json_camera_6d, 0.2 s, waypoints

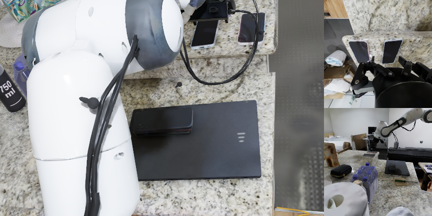R 143 -250 1077, 30 36 88, -94 0 33, 87. Camera 789, -24 -68 -69
{"arm": {"position": [0.143, -0.250, 1.077], "rotation": [-0.122, 0.932, -0.341, -0.945, -0.004, 0.328], "gripper": 0.087}}

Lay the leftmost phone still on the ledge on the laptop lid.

{"arm": {"position": [0.138, -0.247, 1.078], "rotation": [-0.123, 0.932, -0.341, -0.946, -0.006, 0.325], "gripper": 0.088}}
